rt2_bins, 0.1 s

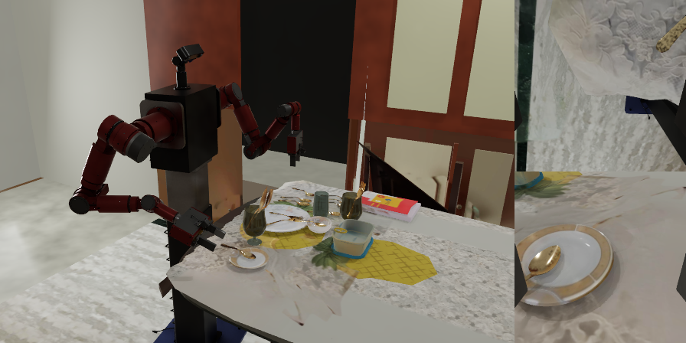R 336 -422 100, 92 5 -39, 4 -100 -2, 78. L 381 434 120, 2 -1 -100, 3 -100 1, 78. Camera 937 -1680 859, -32 88 -34, 94 34 0

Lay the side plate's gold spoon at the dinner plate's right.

0 136 135 127 144 134 128 2 128 128 128 128 128 128 0
